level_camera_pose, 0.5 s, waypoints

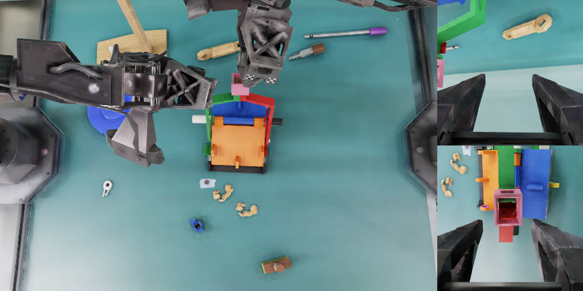R 20 566 253, -25 93 -27, 2 28 96, 42. L -81 588 253, 28 86 42, -92 12 37, 38. Camera 792, -4 97 22, 100 5 0
R505642313475593473502528596042 L480647313528586542408512537038

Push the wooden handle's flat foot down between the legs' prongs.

L478656321524592529407531480038
